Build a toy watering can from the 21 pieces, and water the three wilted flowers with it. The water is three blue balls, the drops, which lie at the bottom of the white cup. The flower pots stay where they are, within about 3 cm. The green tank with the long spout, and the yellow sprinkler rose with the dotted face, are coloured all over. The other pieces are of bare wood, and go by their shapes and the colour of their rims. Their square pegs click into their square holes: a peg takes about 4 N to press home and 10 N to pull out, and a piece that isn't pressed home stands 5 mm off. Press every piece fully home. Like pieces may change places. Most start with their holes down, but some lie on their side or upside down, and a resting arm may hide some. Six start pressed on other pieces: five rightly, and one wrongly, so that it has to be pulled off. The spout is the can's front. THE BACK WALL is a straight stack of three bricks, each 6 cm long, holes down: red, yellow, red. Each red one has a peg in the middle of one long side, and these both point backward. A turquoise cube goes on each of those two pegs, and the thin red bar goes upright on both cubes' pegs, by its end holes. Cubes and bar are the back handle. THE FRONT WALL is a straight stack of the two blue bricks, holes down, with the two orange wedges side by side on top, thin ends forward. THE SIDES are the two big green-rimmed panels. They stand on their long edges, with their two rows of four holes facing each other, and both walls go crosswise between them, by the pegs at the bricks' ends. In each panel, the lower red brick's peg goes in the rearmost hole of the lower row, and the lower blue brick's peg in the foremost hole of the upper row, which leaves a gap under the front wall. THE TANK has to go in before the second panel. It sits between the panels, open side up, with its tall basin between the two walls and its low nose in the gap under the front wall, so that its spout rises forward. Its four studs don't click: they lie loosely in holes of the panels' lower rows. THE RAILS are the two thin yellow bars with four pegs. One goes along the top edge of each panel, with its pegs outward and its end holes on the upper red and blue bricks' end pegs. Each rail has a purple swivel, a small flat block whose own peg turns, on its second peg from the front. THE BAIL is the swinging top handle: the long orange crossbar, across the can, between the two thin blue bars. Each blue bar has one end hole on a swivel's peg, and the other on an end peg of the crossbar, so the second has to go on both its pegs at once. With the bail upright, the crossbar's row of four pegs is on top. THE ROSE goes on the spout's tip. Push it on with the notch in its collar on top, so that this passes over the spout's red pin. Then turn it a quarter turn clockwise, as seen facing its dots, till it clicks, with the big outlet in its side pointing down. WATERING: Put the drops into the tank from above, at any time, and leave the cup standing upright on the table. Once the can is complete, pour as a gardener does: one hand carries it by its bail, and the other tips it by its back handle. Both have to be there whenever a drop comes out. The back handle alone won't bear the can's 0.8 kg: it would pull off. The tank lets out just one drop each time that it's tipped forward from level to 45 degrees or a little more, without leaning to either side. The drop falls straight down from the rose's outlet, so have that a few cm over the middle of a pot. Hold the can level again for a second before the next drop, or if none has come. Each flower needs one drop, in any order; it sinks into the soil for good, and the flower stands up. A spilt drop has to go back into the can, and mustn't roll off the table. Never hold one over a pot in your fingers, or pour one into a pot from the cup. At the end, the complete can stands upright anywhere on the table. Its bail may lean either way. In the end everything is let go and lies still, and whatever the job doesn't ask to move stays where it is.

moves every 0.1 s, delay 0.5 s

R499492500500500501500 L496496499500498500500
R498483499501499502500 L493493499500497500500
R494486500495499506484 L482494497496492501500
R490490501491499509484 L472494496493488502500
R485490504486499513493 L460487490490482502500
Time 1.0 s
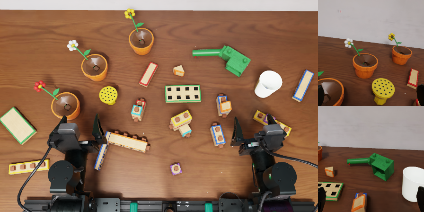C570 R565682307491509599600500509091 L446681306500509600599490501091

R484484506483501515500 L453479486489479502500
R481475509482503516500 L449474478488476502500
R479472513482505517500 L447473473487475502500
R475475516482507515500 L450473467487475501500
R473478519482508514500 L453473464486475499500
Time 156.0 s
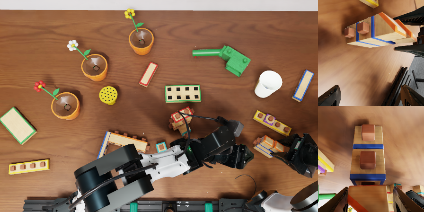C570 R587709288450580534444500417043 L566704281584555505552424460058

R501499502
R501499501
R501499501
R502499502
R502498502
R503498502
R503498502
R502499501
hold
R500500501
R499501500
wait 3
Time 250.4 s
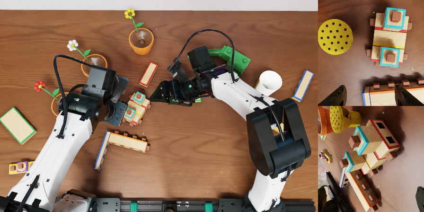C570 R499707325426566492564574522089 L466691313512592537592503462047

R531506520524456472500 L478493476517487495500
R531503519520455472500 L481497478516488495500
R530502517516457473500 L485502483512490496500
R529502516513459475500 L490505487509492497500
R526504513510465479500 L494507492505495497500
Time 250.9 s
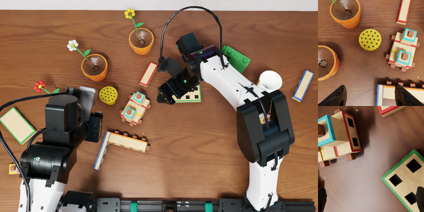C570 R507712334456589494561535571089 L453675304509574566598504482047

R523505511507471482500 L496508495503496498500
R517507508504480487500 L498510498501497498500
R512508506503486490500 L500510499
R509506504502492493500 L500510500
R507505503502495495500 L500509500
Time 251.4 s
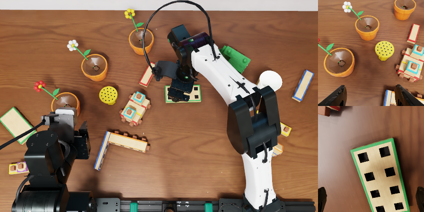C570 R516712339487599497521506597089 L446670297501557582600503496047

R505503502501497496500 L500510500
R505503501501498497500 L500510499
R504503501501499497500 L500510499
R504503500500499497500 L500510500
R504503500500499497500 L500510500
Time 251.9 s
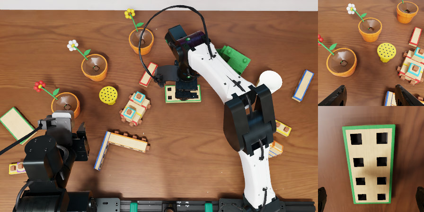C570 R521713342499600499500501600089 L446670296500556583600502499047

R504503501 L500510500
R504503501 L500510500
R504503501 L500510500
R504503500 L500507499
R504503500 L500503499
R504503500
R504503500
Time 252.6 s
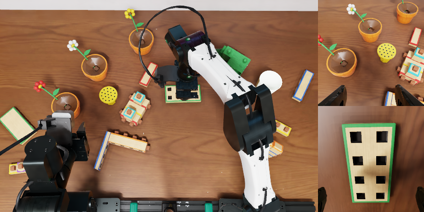C570 R521713342500600499499501600089 L446670296500556583600502499047

R504503500
R504503500
R503503500
R503503500
R502503500
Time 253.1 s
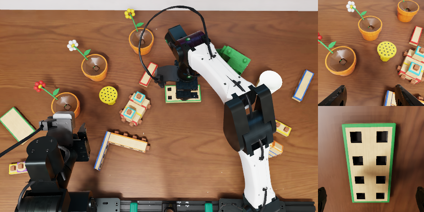C570 R521713342500600499499501600089 L446672296500556583600501499047

R502503499
R502503500
R502503499
R502503499
R502503499
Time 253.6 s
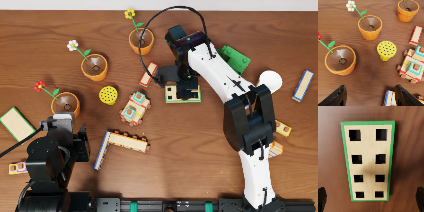C570 R522713342501600500499500600089 L446672296500556583600501499047

R502503499
R502503499
R502503499
R501503499
R501502499
R501502498
R501502499
R501504498
R500505498
R501511498
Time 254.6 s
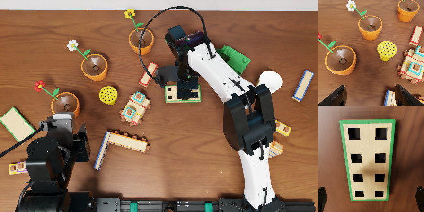C570 R522714342502600500498500600089 L446672296500556583600501499047

R500515498500499500500
R501521497
R502523496
R502522497
R502521496
R501518497
R501516497
R501512497
R502510497
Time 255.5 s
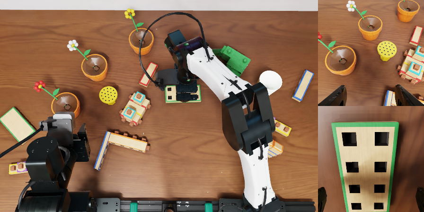C570 R522720342501600501498499600089 L445672296500556583600501499047

R501507497
R501506498
R501505498
R501504498
R501503498
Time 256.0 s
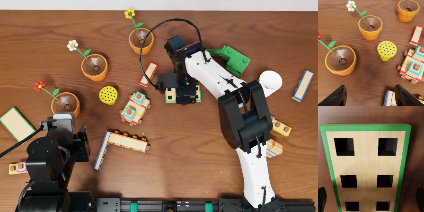C570 R522726342501600501497499600089 L445672296500556583600501499047

R501503498
R501503498
R501503498
R501502499
hold
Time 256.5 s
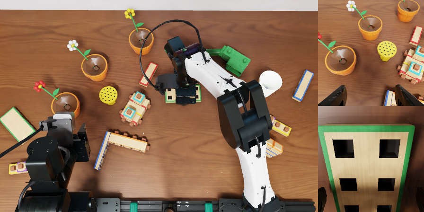C570 R522727342502600500497500600089 L445672296500556583600501499047

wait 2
R500500500500500500460
R500500500500500500460
R500500500500500500460
R500499500500500500460
R500500500500500500460
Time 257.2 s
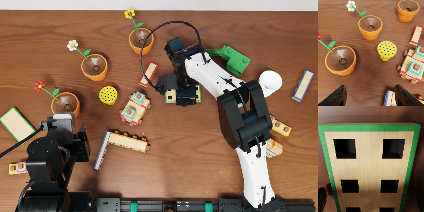C570 R522727342502600500497500600089 L445672296500556583600501499047

R500500500500500500460
hold
hold
hold
hold
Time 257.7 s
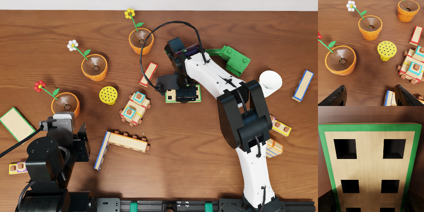C570 R522727342502600500497500600063 L445672296500556583600501499047

R498490504502500501490
R496481508504501502490
R496475506504504502490
R496470504504507503490
R498467494503516502490
R500464485503524502490
R501461476504537503490
R502462470505547503490
R504468465505557503490
R505473462505563503490
R508479459504566502490
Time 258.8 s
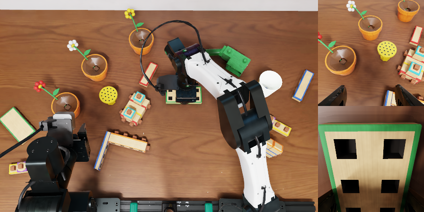C570 R523725338503600497507503600063 L445672296500556583600501499047

R510483458503568502490
R511488459504567502490
R512491460504566502490
R510496466504559502490
R509501471503552502490
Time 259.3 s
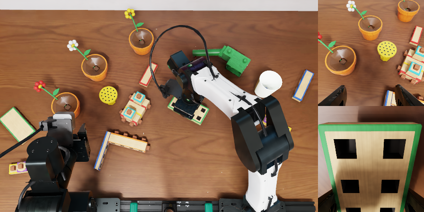C570 R527719321504600496558501581063 L445672296500556583600501499047

R505505481503540502490
R503506488503530502490
R499505496504519503490
R498504499504512503490
R496502502503507503490
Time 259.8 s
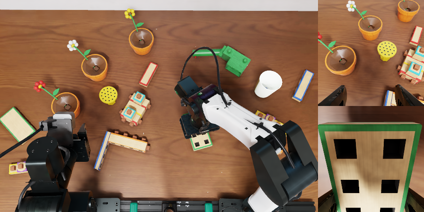C570 R533720302505600495598497520063 L445672296500556583600501499047

R496501502502505503490
R497502502502503502490
R498504501501503502490
R499504500
R499504499
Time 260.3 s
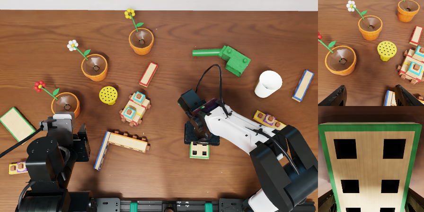C570 R534727296504600495600496491063 L445672296500556583600501499047

R500505498
R500505498
R500505498
R500505498
R500505498
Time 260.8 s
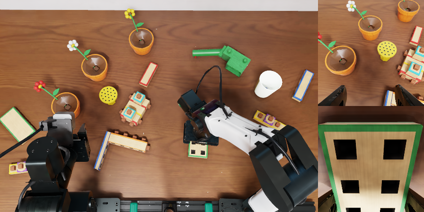C570 R533727297502600497599498490063 L445672296500556583600501499047

R500505498
R500505498
R500505498
R500505498
R500505498
R500505498500502501521
R500505498499502501521
R500504498499502501517
R499503498
R499503498
R499503498
R497497502500502502500 L501499502499501500500
R494492506502502502500 L502498504
R493488507502502503500 L505495509496503500528
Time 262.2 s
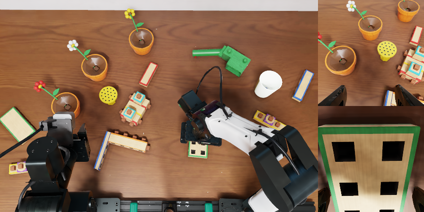C570 R534728297502600498599498490082 L445672296500556583600501499047

R493484508502502503500 L507492514494504500528
R492477510503502504500 L511486523493506501513
R493471510504502504500 L514479529494508501500
R497462513507501505500 L517480537493509502500
R499454516510501507500 L520482542492510502500
R507450516514500509500 L524488547492511502500
R517451513515499509500 L526492549492511502500
R526448512520498509500 L529499550492511503500
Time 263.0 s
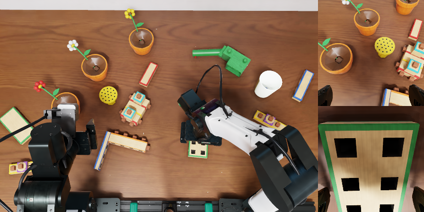C570 R534726297503600496599497490082 L447673300503564577600501496074

R532449510522497508500 L531504551492511503500
R535449507526497506500 L534509551492511502500
R537451504527496504500 L535514551492511502500
R538454500528496501500 L537522549492512502500
R539456498529496499500 L539528547493512502500
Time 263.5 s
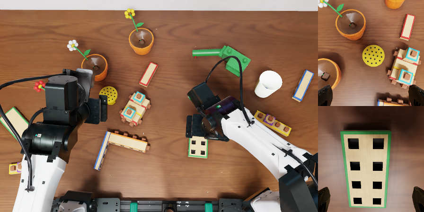C570 R537712300496600508599505490082 L455673317509577563599502484074

R538458494530497495500 L540534543493512502500
R537460491530498493500 L541538540492511502500
R534465488528499490500 L538540534493510501500
R532469487525500489500 L536540530494510501500
R525476489520500489500 L530535523495508500500
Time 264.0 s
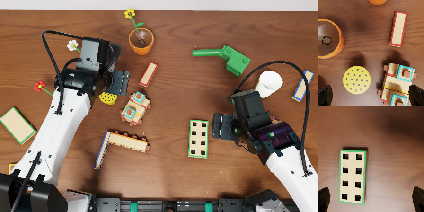C570 R553692302488589545599516496082 L469685338513588546595502470074

R520480491517501490500 L527529521497507500500
R513488494511501492500 L520519516499505499500
R511490495508502495500 L516512513500505498500
R508493498505502497500 L512505510501504498500
R506494498504502498500 L510501510501503498500
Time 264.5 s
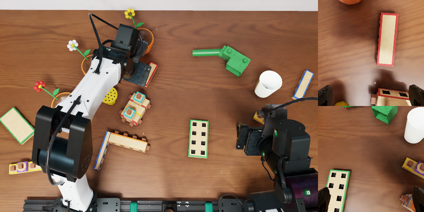C570 R566678298495567574600507501082 L482705350513594533592502460074

R505494499503502499500 L510499508501503498500
R505494499504502500500 L509499507501503498500
R504494499504502500500 L509499506501503498500
R503494499503501500500 L509500506501503498500
R502494499503501500500 L509499506501503498500
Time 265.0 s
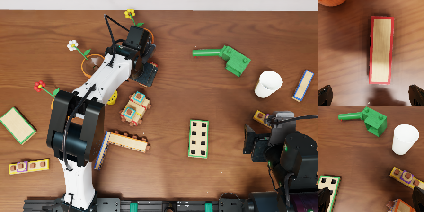C570 R568676297498561579600501502082 L485711352513594530591502458074

R502494499503501500500 L508500505500503498500
R503493499503501500500 L508500505500503498500
R502493499503501500500 L508500505500503498500
R502493499503501501500 L508500505500503498500
R502493499503502501500 L508500505500503498500
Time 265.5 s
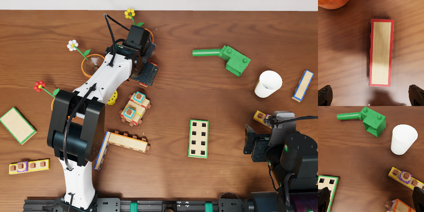C570 R569676297499561579600500502082 L485711353513594531590502457074

R502494499503502501500 L508500505500503498500
R502493499503502501500 L507500504
R503493499503502501500 L505500502
R503493499503502501500 L503499500
R502493499503502501500
R502493499503501501500
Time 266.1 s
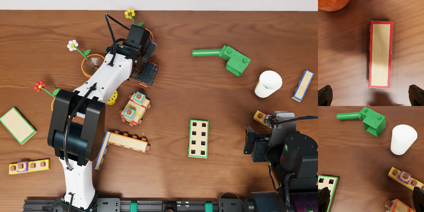C570 R569676297499561579600499502082 L486711354514594531590501456074

R502493499503502501500
R502493499503501501500
R502493499503501501500
R502493499503501501500
R502493499503501501500
R502493499503501500500
R501493499503501500500
R501493499503501501500
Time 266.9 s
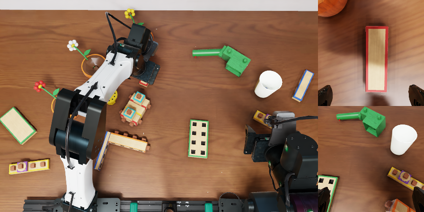C570 R569676297499561579600499502082 L487711354515594531589500455074

R502493499503501501500
R501493499503501501500 L501502501
R501493499503501501500 L502504501
R501493499503501501500 L505509502
R501493499503501501500 L507512504500501500500
R501493499503501501500 L508516507
R501493499503501501500 L507517509
R501493499503501501500 L505517509
R501493499503501501500 L504517509
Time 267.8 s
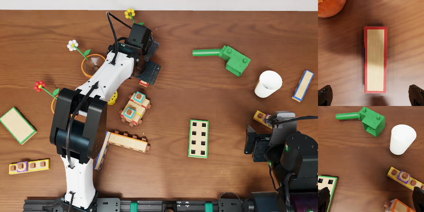C570 R569676297499561579600499501082 L488712354515594530589500455074

R501494499503501501500 L503514509
R501495499 L503512508
R501496500 L502508507
R501497500 L502505506
R501497500 L502503505
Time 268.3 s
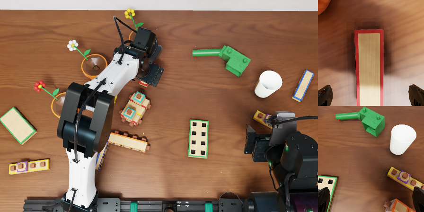C570 R569676297499560580600499501082 L490720356515594529588500453074

R501497500 L501501505
R501497500 L501500505
R501497500 L501500505
R501497500 L501500504
R501497500 L500500504
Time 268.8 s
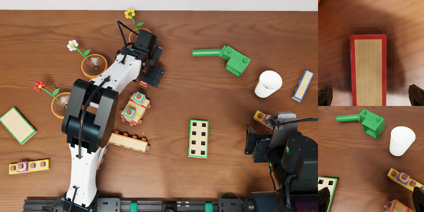C570 R569675297499560580600499501082 L491724357515595529588500453074

R501497500 L500500504
R501497500 L500500504
R501497500 L500500504
R501497500 L500500504
R501497500 L500500504
R501497500 L500500502
R501497500
R501497500
R501497500
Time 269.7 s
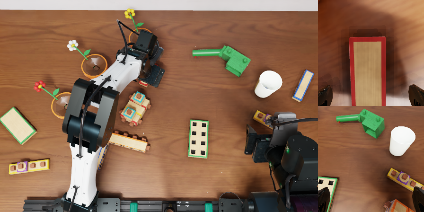C570 R569675297499560580600499501082 L491724358516594529588500453074

R501497500
R501497500
R501497500
R501497500
R501497500
R501497500
R500497500
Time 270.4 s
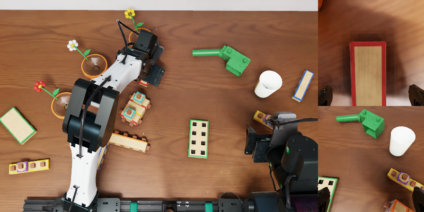C570 R569675297499560580600499501082 L492724358516594530588500453074

R500497500
R500497500
R500497500
R500497500
R500497500
R500498500 L499500499500501500460
R500497500 L499500499500501500460
R500498500 L499501499499501500460
R500498500 L499501499499500501464
R500498500 L499500499499500501470
R500498500 L499500499499500501470
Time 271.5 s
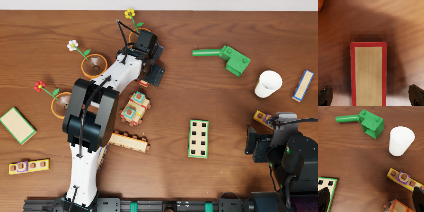C570 R570675297500559581600500501082 L492724359516594531589500454064

R500498500 L499500499499501500470
R500498500
R500498501
R500498501
hold
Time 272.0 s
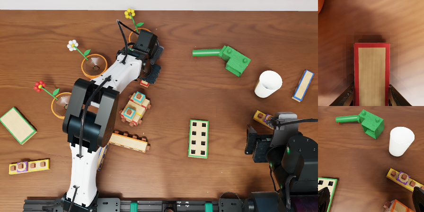C570 R570675297500559581600500500082 L492724359516594531589500454031

hold
R500498500
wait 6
R497500504500498499500 L502492502502500500490
R495500507500495497500 L502485504
R487502517501489494500 L501476502503500499490
R479505525500482491500 L501467501504500499490
R465513533500472486500 L498457489503500500490
R455520537500465482500 L496445481504500500490
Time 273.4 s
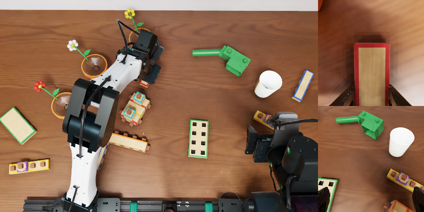C570 R570674297500559581600500500082 L492724358516594530588500453031

R444530535501459479500 L494432473507501499490
R438539531502456476500 L490431463507501500490
R433546523505454475500 L485443452506501501490
R431548516507454475500 L482454446506502501490
R430553505509454475500 L480472444506502502490
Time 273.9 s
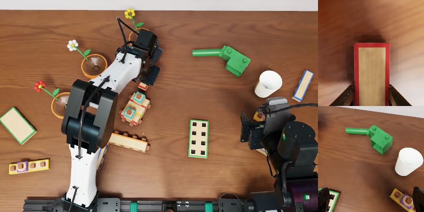C570 R563671309491553584598491516082 L490720354514596525588499453031

R430554498511454476500 L479484447506501502490
R432558488513454477500 L482497458505501502490
R434559480515454479500 L485504469505500501490
R441558471516457481500 L490507482505500501490
R447557465516459483500 L493507489504499501490
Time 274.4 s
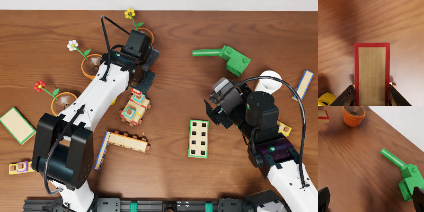C570 R538680326461550577571463560082 L486698337516594530587501451031

R459550464513466485500 L496504495503499501490
R469543465510471488500 L496502496503499501490
R481531471507479491500 L497500497504499500490
R488525476504485493500 L497499497503499500490
R494520480501490495500 L497498497503499501490
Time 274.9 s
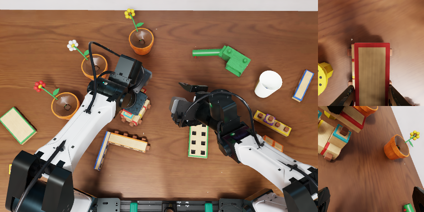C570 R507697327432545558517433572082 L481699323516593532586503449031

R498518483499493496500 L497496498503499500490
R500516484498495497500 L497496498503499500490
R500516485497496497500 L497496498503499500490
R500516485497496497500 L497496498503499500490
R500516485496496497500 L497496498503499500490
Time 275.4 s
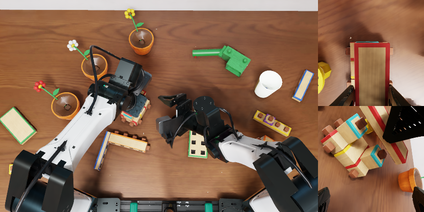C570 R498704321424545547494424564082 L481700322515593532586503449031

R500516485496496497500 L497497498503499500490
R500516485496496497500 L498498499
R500516485496496497500
R500516485496496497500
R500516485496497497500
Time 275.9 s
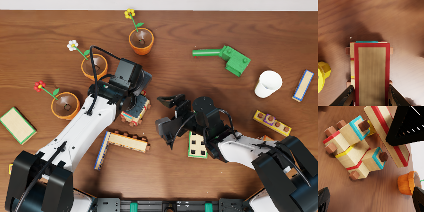C570 R498704321424545546493423563082 L481700322516593533586503449031

R500516485496497497500
R500514488497497498500
R501513490497498498500
R501512490497498498500
R501511491498498498500
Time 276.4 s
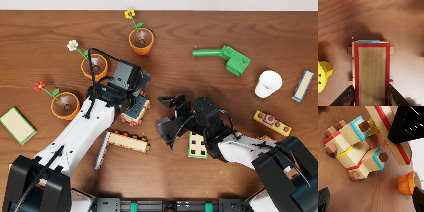C570 R498704320423545546493423563082 L480699322515593534586504449031

R501510491498498498500
R501511491498498498500
R501510491498498498500
R501510491498498498500
R501510491498498498500
